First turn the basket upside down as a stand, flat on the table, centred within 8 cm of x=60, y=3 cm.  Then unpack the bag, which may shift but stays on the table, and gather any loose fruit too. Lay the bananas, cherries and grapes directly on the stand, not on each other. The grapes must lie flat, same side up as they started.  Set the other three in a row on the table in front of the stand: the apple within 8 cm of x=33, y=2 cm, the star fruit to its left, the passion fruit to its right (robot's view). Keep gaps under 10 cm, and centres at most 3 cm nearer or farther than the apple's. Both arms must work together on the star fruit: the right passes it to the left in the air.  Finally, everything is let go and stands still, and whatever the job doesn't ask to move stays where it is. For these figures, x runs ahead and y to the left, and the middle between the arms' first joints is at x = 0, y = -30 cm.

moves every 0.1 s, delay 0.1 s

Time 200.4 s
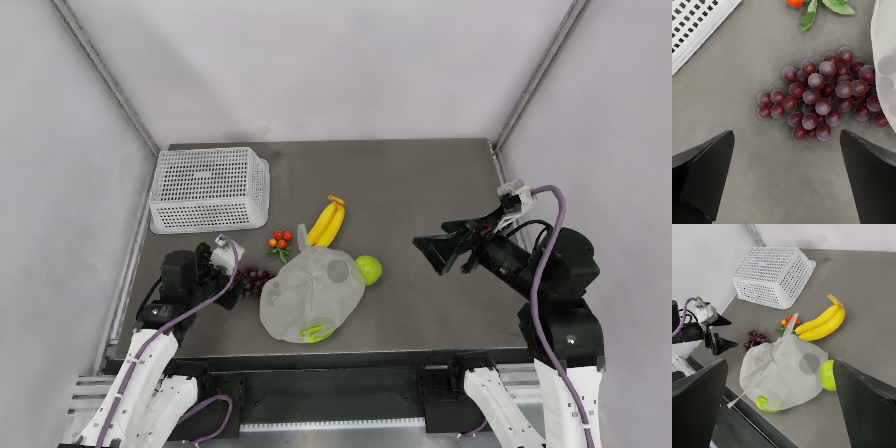C561 R543640327435514575572543555087 L435715336531564570581522445087

L502498502
L502498502
L501498502
L501498502
L502503503498501499500
L503507504495501499500
L504518505489501500500
L505524505486501500500
L505530505482500500500
L504530506482500500500
L502523506486499500500
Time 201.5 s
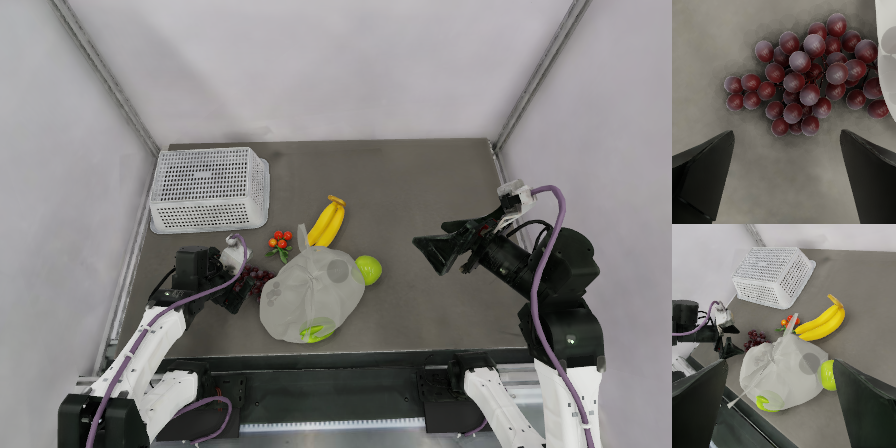C561 R543640327435514575572543555087 L436729334530579553580509441087

L501519506489499500500
L500511505493499500500
L499505507496499500500
L500498509
L500494511
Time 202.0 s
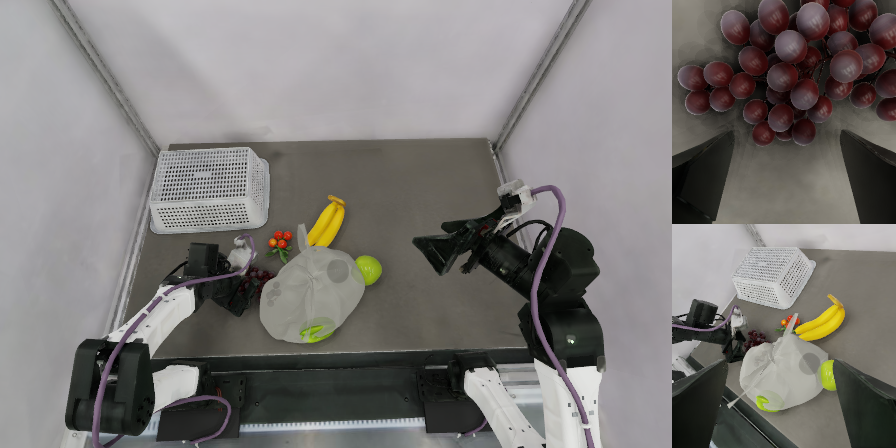C561 R543640327435514575572543555087 L436739331529588538581499441087

L500492511502500499460
L499492511502500499460
L500492510502500499460
L501492509502500499460
L501492509502500499460
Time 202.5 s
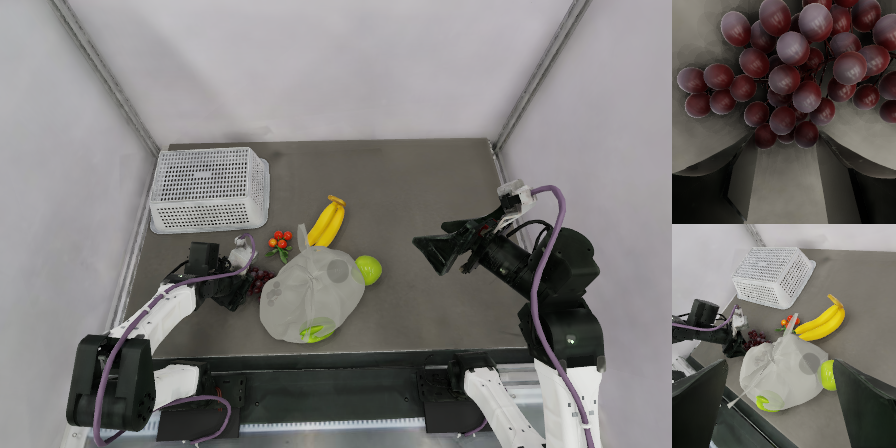C561 R543640327435514575572543555087 L436739332529588538581498442045

L500492509502500499460
L500492509502500499460
L501492509502500499460
L501492509
L501488510504500499490
L502484510506501499490
L503469514513501498490
L503455517519501497490
